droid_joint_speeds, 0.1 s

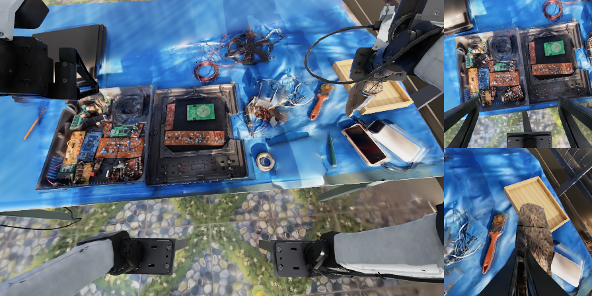R joints -13 97 78 -28 14 -5, 445 -373 189, 59 -39 -71, -31 -92 24, 9. L joints 12 76 98 -85 6 12, 272 269 311, 47 -1 -88, -3 -100 -1, 98. Camera 56 0 541, 42 1 -91, 1 -100 -1

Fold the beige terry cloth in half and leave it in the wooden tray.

[-0.28, 0.49, 0.62, -0.11, -0.50, -0.52, 1.00, 0.00, 0.00, 0.00, 0.00, 0.00, 0.00, 0.00]
